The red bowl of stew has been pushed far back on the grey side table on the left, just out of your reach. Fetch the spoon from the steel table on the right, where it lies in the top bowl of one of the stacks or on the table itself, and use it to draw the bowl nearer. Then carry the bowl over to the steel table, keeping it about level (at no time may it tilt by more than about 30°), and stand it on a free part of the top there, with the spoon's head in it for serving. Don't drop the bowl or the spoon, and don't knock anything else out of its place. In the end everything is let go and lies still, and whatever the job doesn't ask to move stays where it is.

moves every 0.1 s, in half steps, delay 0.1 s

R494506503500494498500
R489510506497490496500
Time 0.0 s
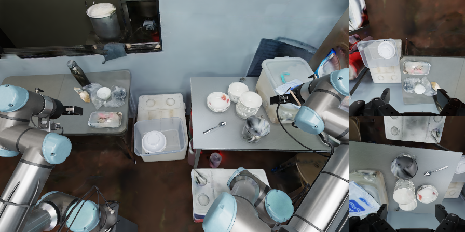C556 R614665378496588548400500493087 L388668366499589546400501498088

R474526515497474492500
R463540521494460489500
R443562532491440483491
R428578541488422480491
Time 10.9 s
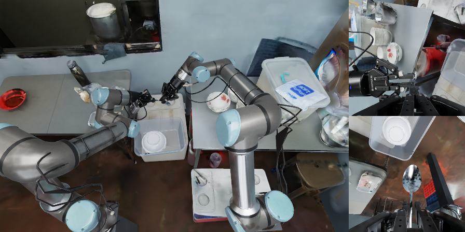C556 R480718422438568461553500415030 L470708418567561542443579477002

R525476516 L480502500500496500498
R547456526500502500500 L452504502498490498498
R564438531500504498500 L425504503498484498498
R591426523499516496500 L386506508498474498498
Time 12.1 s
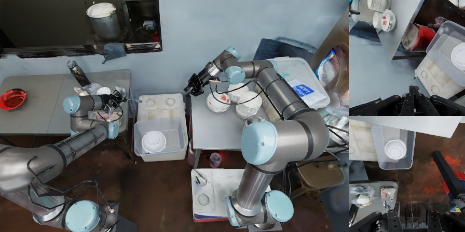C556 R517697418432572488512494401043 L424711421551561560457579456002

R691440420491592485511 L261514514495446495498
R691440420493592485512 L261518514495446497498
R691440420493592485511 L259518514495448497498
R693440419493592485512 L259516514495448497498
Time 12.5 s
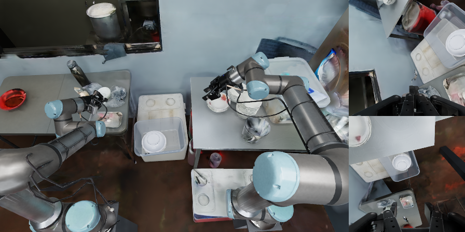C556 R540689409437577511473491404054 L396713423537562569470578446003

R693440419493592485511 L259516514495448497498
R693440419491592485511 L259516514495448495498
R693440417491592485510 L258518512495448495498
R693440417491592485511 L258518512495446495498
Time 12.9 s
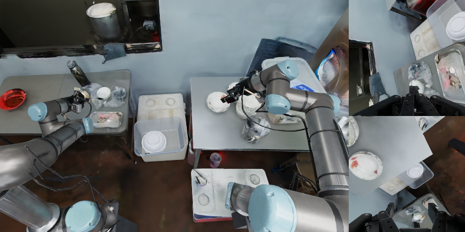C556 R564682399450581531438492422066 L367715426523563574483578439003

R694440415491592485510 L258518512495446495498
R694440415491592485511 L258518512495446497498
R694440415491592485511 L258516512493448497498
R681444419494586487509 L258516512493448497498
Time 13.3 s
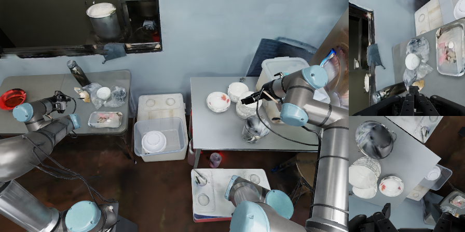C556 R590673388472585544411494455076 L334717428505564576501576436003

R668446426494578487509 L258516512493448495498
R634454440496562489505 L258518512495448495498
R603464453496548490505 L258518512495446495498
R568476470497532494500 L258518510495446495498
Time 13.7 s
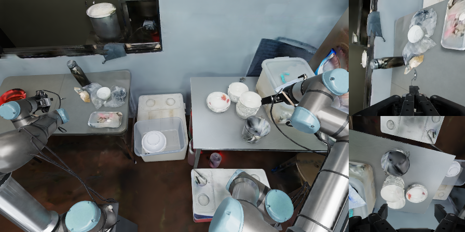C556 R607668381490587548402498482085 L309719430491566574514575435003

R540486483497520496500 L258518510495446497498
R523492490498510498500 L260518510495448497498
R511496496 L260518510495448497498
R506496497 L260518510495448497498
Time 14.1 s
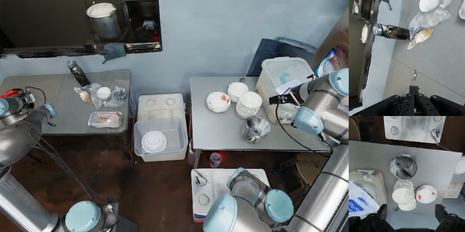C556 R614666378496588548400500492087 L280721431476568569530573439003

L260518510495448495498
L264522511495448495498
L271524514495450495498
L288534521495456497498
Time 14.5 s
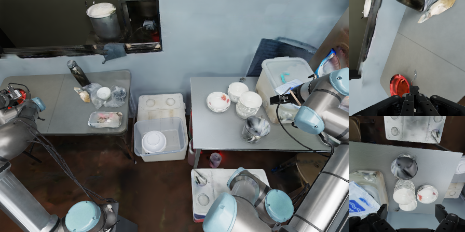C556 R614665377497588547400500493087 L251723433463570561544571445003

L306544526495462497498
L335554533496470499498
L360562537498476498498
L393564539498484498498
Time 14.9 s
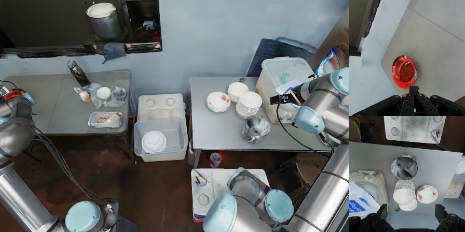C556 R614665378497588547400500493087 L228728437455571553553570452003

L419564539500490498498
L445552532
L462542525
L476528514
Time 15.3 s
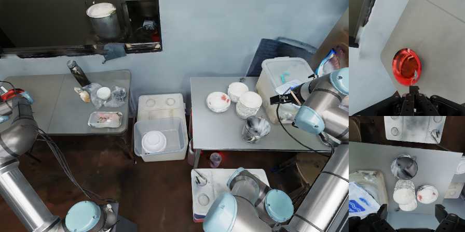C556 R614665378497588547400500493087 L217735442452572551556569454003

L487518506
L492510503
L496506501
L498504498
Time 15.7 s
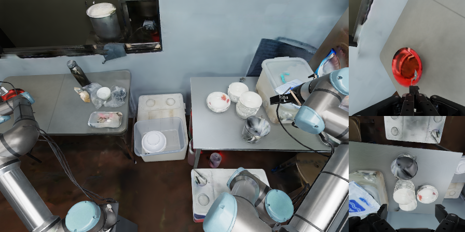C556 R614665378497588547400500493087 L215737443452572550556569455003

hold
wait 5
L495510509
L493518516500500502498
L482536536501502504498
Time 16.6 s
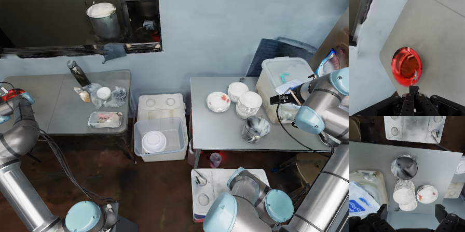C556 R614665378497588547400500493087 L214738443452572550557569455003

L474552551
L469568564503502506498
L466576571505502505498
L468578562505502503498
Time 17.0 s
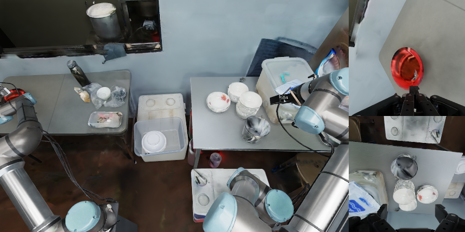C556 R614665378497588547400500493087 L211744448452571551555570455003

L475578553
L482570538
L490564526
L504546510495502495498
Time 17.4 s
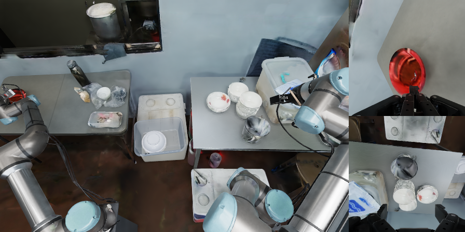C556 R614665378497588547400500493087 L208754454451570552554571456003

L513530496490502490498
L525510483485502484498
L534498472480502481498
L542486464483502483498
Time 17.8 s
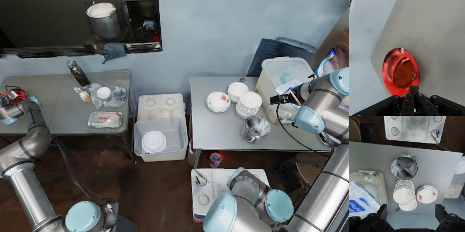C556 R614665378497588547400500493087 L209759454454573550557568453003

L549486457485502486498
L554488452490500490498
L556492450495500495498
L560494449
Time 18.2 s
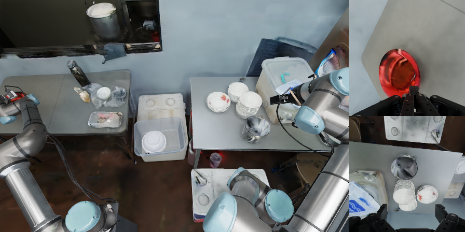C556 R614665378497588547400500493087 L215759448460580545561560448003

L560496449
L560496447500500498498
L560496447
L560496447
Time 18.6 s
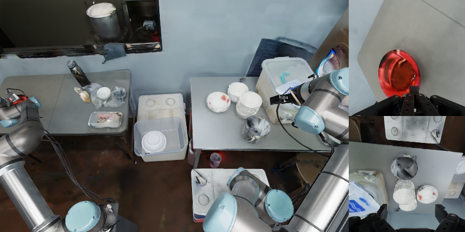C556 R614665378497588547400500493087 L222759442460580544561559448003

L562496446
L560496449
L560496449498502500498
L551496456
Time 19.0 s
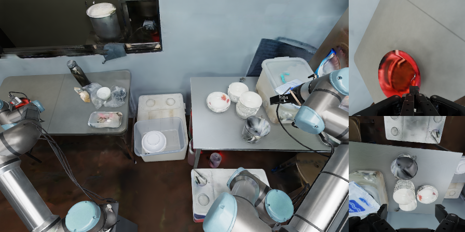C556 R614665378497588547400500493087 L228759436461581544562559448003

L542496464
L528494477
L518494487
L511494494
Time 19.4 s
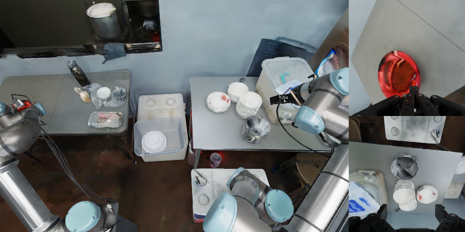C556 R614665378497588547400500493087 L234760431461581544561558447003

L506492497
L504492499
L502492502
L500494502
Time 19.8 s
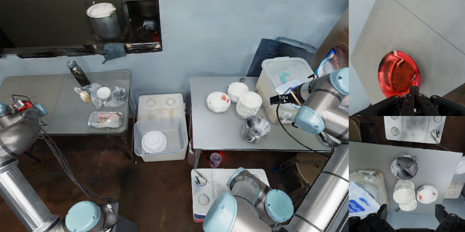C556 R614665378497588547400500493087 L235760430461581544561558447003

L498496502
hold
hold
hold
hold
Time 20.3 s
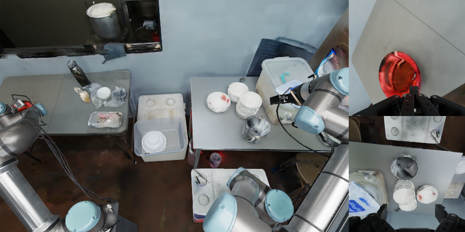C556 R614665378497588547400500493087 L235759431461581544561559447003

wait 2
L500504498
L500504498
L502504498
L500504498
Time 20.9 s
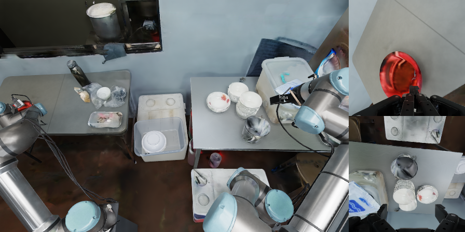C556 R614665378497588547400500493087 L234758431461581544561559447002

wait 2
L500504502505496505498
L499506504510494510498
L497510509522486522498
L496514513530480533498
L493522517538476542498
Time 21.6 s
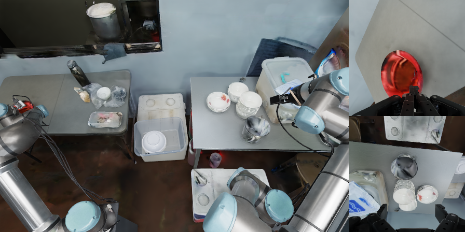C556 R614665378497588547400500493087 L234760431455576547559565452003

L491528520541474548498
L486540527541474550498
L484550533539474548498
L482558538537476546498
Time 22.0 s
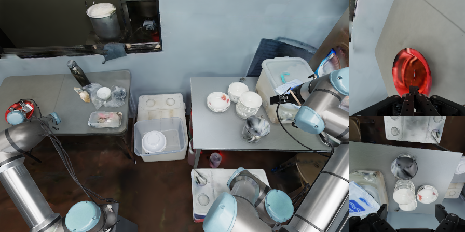C556 R614665378497588547400500493087 L232763434438559552550580468003

L479560542535476547498
L484552535529480538514
L489542528521484529500
L497530517513490516515
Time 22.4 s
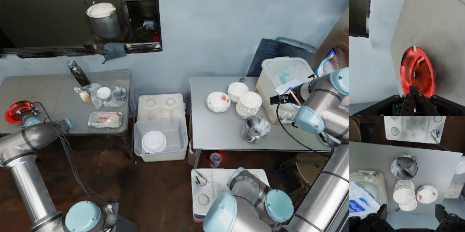C556 R614665378497588547400500493087 L229771439423537551535593486003

L501518508505494507515
L507512503500498500517
L508508501497500496516
L514506498497500492526
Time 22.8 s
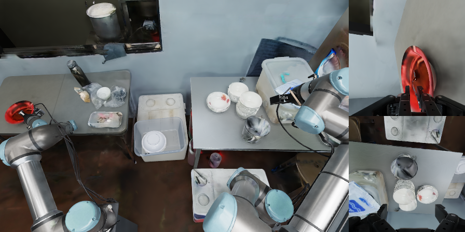C556 R614665378497588547400500493087 L230774439421534550533594488017

L517506495494500489525
L530504489493502485513
L541510481488502480512
L552514475488502476500
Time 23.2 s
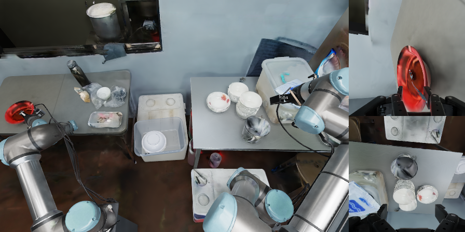C556 R614665378497588547400500493087 L232776438423540549538591485043

L560516469485504474500
L540514464484516476500
L519512460484530480500
L480504453485552486493
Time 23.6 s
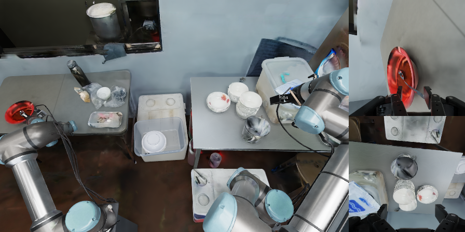C556 R614665378497588547400500493087 L238779434429551549546586478044

L444498447486572492493
L419494443487586496488
L404488442490596500488
L414488448492584501493
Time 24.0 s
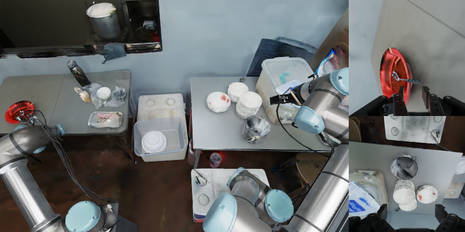C556 R614665378497588547400500493087 L232780429446557562542582461037

L427492454494572501493
L449492466498550500500
L470494479498530500500
L484494489500516500500
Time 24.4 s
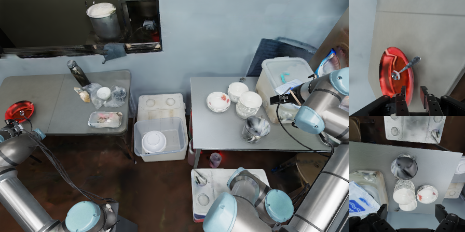C556 R614665378497588547400500493087 L223779423469559575527581447030

L491496495500508500500
L496496499
hold
hold
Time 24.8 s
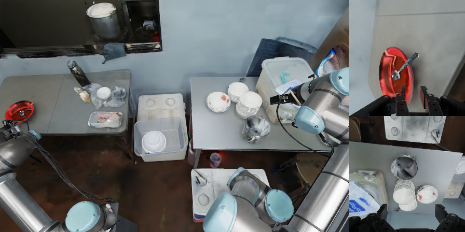C556 R614665378497588547400500493087 L222779422471559576525581447030

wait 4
L499504504
L498508511
L492520524
L488530535
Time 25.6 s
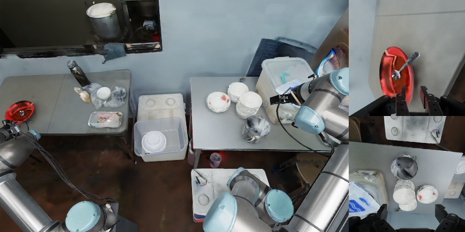C556 R614665378497588547400500493087 L221779423471559576525581447030

L483538544
L482542550
L482542550500500500495
L484540549500500500495
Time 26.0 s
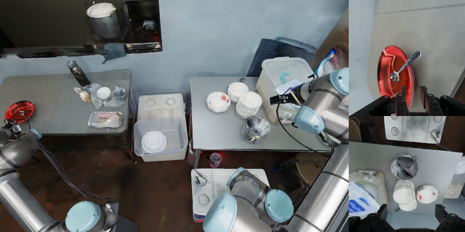C556 R614665378497588547400500493087 L219783427471559576525581447030

L486536545500500500493
L485534541
L489526532
L492520524
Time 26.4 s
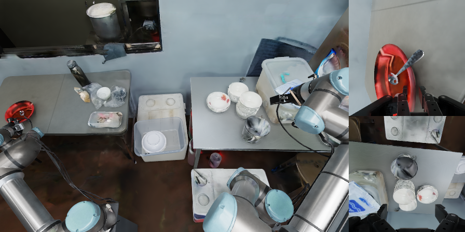C556 R614665378497588547400500493087 L217787433471559576525581447024

L495514517500500500477
L498510511500500500477
L499506506500500500477
L499504504
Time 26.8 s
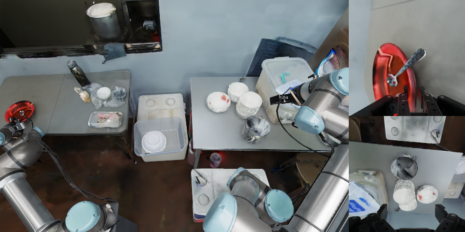C556 R614665378497588547400500493087 L217789435471559576525581447015

L500502502500500500493
L500502502500500500494
L500502502500500500494
hold
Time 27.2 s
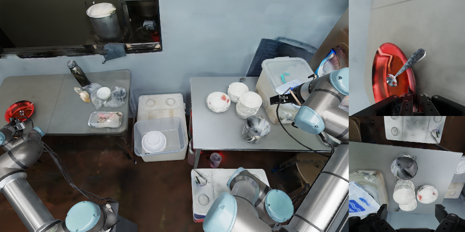C556 R614665378497588547400500493087 L216789435471558576525581447006

L504496501
L506490499498500498494
L510474498494500499494
L516460497489500498494
L530434495487502498494
L543414492486502500494
L571400489486506500494
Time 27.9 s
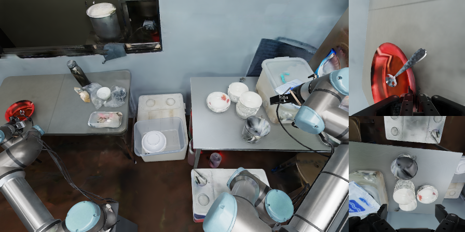C556 R614665378497588547400500493087 L219787435472562573526579444006

L595392485486508500494
L626390480488512500494
L652390475492516499494
L674392471494518501494
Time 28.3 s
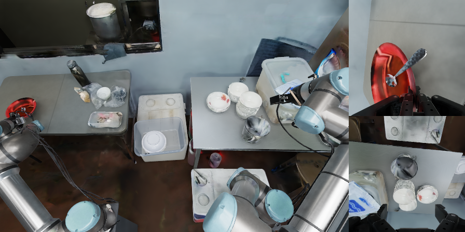C556 R614665378497588547400500493087 L229775434474566570524575438006

L689394469496520501494
L700394469498522500494
L706396468500522500494
L708400468500522500494
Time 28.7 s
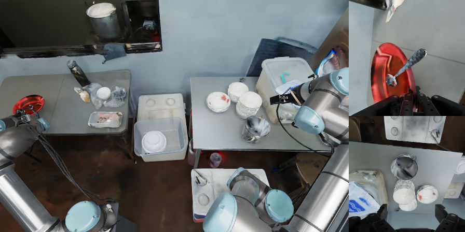C556 R614665378497588547400500493087 L254762430481568570518573434006

L709404465500522500494
L713414464500522500494
L715422464500522502494
L719436463500522502494
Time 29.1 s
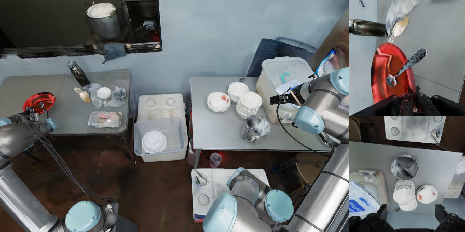C556 R614665378497588547400500493087 L276753427487569572513573433006

L721448463500524502494
L723462463500524502494
L725472462502524500494
L727480462502522500494
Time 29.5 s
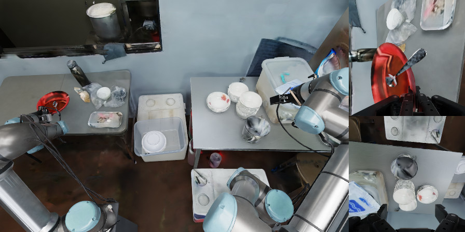C556 R614665378497588547400500493087 L303747423493569572506573431006

L727484462502522500494
L727486462502522500494
L727486462502522500494
L728488460500522500494
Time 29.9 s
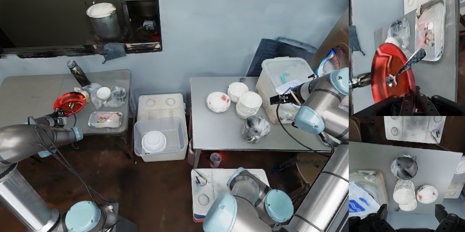C556 R614665378497588547400500493087 L334745418501569573499573431006

L728488460500522502494
L728488460500522502494
L727488460502524502494
L727488460502524500494
